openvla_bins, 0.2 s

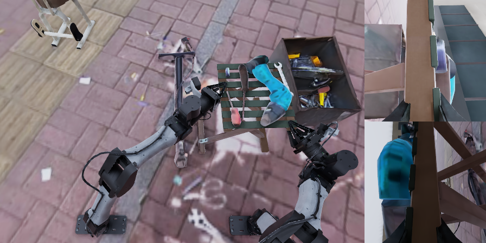R 377 14 767, -54 -77 34, 1 39 92, 21. L 153 -131 833, 71 -65 26, -2 -39 -92, 21. Camera 992, -1 -41 -91

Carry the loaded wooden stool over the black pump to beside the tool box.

127 128 127 132 132 128 160 128 127 124 131 129 128 161
